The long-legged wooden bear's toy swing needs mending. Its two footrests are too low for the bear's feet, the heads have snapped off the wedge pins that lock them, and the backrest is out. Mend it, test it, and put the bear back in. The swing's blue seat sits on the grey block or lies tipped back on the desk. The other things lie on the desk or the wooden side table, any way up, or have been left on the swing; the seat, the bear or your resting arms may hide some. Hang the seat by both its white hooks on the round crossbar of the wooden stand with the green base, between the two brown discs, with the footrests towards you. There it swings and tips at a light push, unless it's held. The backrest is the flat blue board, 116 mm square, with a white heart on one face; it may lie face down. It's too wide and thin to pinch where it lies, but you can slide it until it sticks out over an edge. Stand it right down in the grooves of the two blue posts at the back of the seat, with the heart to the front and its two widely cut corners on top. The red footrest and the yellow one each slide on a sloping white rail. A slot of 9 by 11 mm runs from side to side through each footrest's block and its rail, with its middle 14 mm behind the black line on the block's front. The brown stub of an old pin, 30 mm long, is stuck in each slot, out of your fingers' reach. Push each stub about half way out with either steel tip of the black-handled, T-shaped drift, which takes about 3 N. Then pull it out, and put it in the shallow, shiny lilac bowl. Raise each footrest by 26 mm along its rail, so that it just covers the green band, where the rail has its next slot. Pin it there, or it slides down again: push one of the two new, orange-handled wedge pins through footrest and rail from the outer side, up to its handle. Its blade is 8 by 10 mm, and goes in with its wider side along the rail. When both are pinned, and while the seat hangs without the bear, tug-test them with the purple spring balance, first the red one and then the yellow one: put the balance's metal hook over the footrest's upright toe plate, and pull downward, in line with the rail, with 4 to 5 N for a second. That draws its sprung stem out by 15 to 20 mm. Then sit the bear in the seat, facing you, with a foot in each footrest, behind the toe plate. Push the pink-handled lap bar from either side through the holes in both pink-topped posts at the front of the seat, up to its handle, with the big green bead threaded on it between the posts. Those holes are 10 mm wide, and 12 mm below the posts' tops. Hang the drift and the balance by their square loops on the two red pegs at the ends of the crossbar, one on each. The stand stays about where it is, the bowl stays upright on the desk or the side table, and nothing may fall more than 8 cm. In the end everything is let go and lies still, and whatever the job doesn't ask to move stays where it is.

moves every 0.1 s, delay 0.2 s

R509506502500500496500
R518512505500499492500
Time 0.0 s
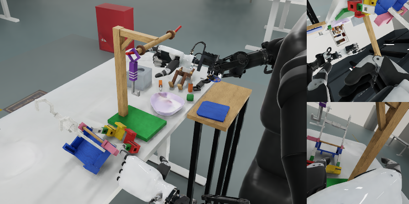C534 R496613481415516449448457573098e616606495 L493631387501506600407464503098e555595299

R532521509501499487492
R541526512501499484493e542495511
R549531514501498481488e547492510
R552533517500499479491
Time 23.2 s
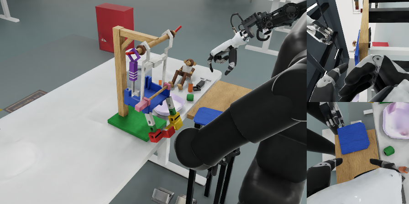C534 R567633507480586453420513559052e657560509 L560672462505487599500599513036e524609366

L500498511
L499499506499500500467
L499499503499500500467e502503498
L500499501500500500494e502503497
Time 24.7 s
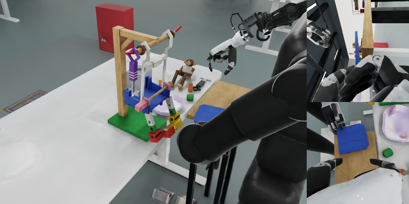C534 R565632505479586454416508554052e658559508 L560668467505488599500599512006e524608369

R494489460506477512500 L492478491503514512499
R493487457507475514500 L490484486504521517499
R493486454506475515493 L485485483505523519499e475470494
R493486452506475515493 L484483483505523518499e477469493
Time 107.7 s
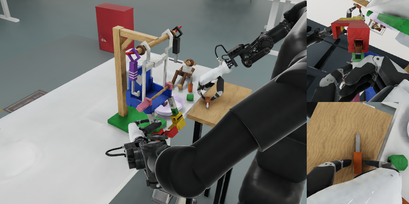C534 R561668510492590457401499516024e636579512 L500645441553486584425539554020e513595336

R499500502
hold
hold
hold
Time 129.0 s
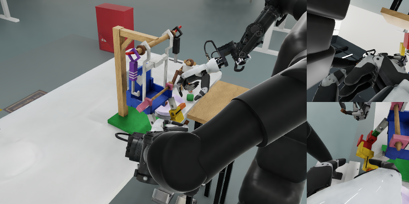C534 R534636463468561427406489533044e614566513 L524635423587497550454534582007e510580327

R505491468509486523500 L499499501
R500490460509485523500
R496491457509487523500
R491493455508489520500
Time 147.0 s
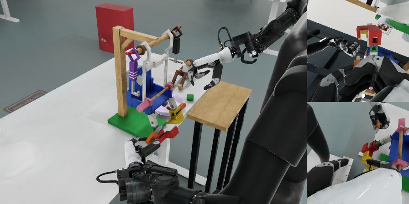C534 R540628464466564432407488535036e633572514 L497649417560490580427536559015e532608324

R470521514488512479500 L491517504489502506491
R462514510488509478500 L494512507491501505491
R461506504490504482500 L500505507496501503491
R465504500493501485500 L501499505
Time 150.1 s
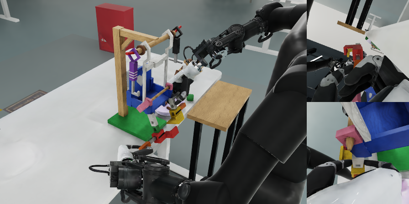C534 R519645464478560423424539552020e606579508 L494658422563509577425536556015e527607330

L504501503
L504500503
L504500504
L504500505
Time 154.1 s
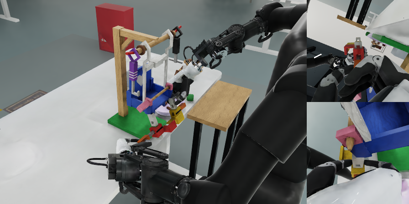C534 R519645464478560423424539552020e606579508 L493652423562508578425537556015e526606329

L502498502500500501491
L503498503
L504500503
L505501504
L506501505
L507501506
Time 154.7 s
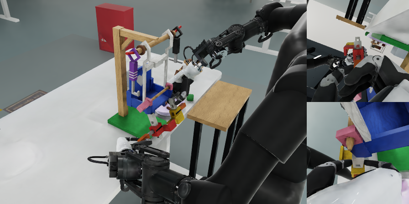C534 R519645464478560423424539552020e606579508 L493651424562509578425536555015e527606329

L507501506
L506501506
L506501506
L507501506
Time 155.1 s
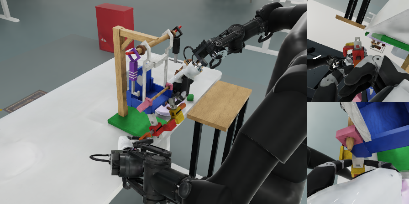C534 R519645464478560423424539552020e606579508 L494651426561509578425536555015e527607329

L506500506
L506500506
L507500507
L507500506
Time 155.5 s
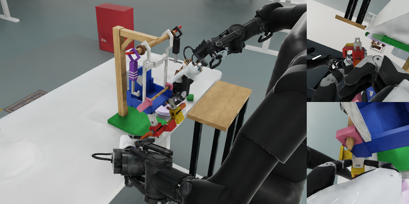C534 R519645464478560423424539552020e606579508 L495652427561509578425536555015e527607330

L506500506
L507500507
L507500507
L505500505
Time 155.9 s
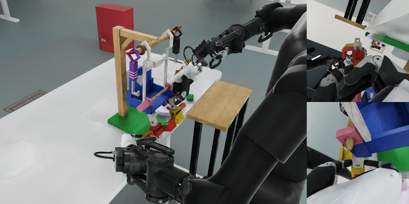C534 R519645464478560423424539552020e606579508 L497652429561509578425536555015e528608330

L504500503
L504500502
L504500502
L504500502
L503500502
L503500502
L503500501
L503500501
L503500501
L503500502
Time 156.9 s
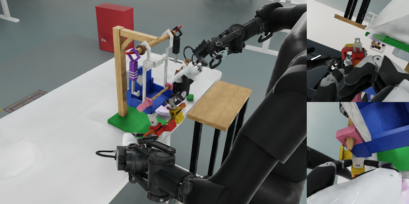C534 R519645464478560423424539552020e606579508 L497652430561509578425536555015e528608331

L504500504
L505500505
L505499505
L505499504
L505499503
L500500500500500500491
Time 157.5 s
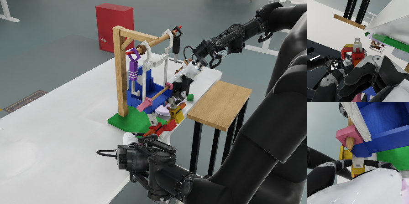C534 R519645465478560423424539552020e606579508 L497652431561509579424536554015e528609331

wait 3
L501500500500500500527
L501500500500500500527
L501500500500500500515
L499502499500500500505
L499502499
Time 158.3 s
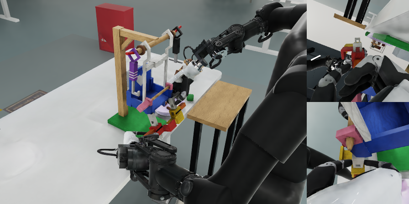C534 R519645464478560423424539552020e606579508 L498651431561509579424536555028e528609331

hold
hold
hold
hold
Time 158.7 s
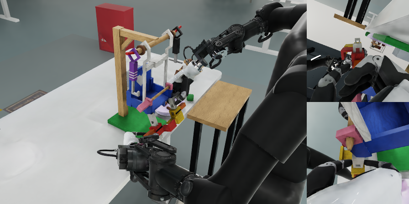C534 R519645464478560423424539552020e606579508 L498652431561509579424536555028e528608331

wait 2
L493499491
L486498482
R500500500500500500538 L478498473
R500500500500500500538 L476498469
R500500500500500500524e496492500 L479484478501499502500
R500500500500500500507e495491501 L483470488502499505500
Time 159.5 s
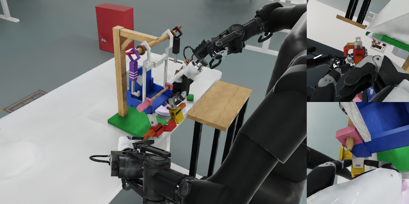C534 R519645464478560423424539552042e606578508 L492651422562508578425536556028e526606328

R501492510 L488452499504499508500
R504486519 L489443503505499510500
R510484519496501498500 L490437505506500511506
R515484513491501496500 L490437505506500511506
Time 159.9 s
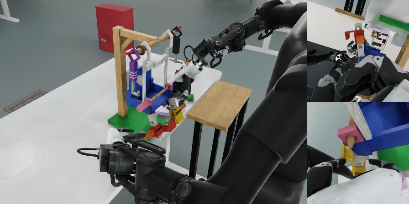C534 R520643467479560423424540551045e607575510 L486634421560509580421525556028e524601323

R521483502482501493500 L490436506506500511506
R524480494475502492500 L491436507505501511505
R523476485472500492496 L492440508504501511505
R520472478470498493500e508496502 L493443508504501510500
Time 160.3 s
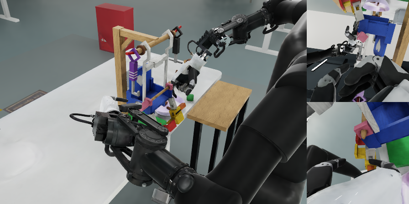C534 R529635467484541410428558539045e613572512 L483608424559511580419509558032e521594320

R516470469470496493495 L496457507503501508500
R515471464471494493500 L497469506502500507500
R512471457471492494495 L498484503501500503500
R509472454471492493500 L499493500
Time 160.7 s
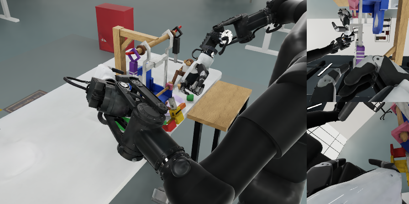C534 R537622455493500400434575505045e615574512 L481591427558514580419498559032e517590321

R502472455471493492500 L499498499
R497472458471494491500
R491475465473496492500e470510485
R487478471475497492500e469508483
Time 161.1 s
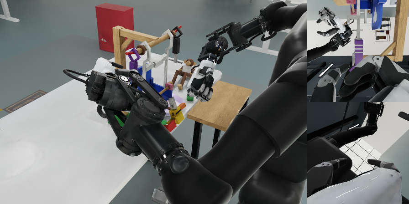C534 R538609438502459409443575465040e608580509 L481590427558514580419497559032e517589322

R486483481482498494500
R488488487488499496500
R492496495494500497500
R496500498
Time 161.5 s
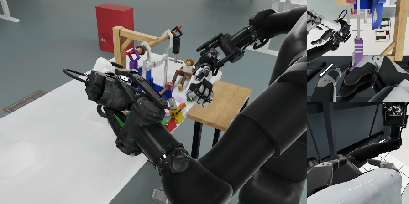C534 R534600430501435424450565443040e600584504 L481590427558514580419497559032e517589321

R497501500
R497501500
R497501501
R497501501
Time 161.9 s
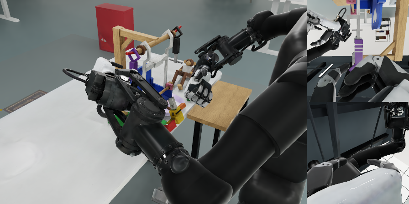C534 R534600429502434425451565442040e599585502 L481589427558514580419497559032e517589321

R498501500
hold
hold
hold
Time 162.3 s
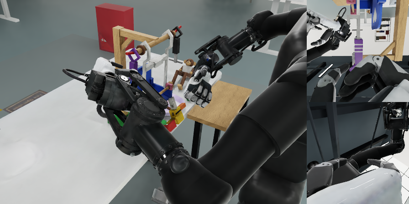C534 R533601429500434425451565442040e599585502 L481589427558514580419497559032e517589322

hold
L505501508
L509503515501500501500
L513503518502500501500
L512502516
L510502512502501499500
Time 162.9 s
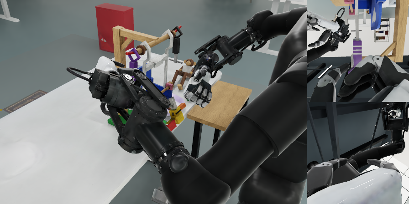C534 R533600429500434425451565442040e599584502 L483590431557514581419495558033e516590323

L507502509
L504501505501500500463
L503501503500500500463
L502501502500500500489
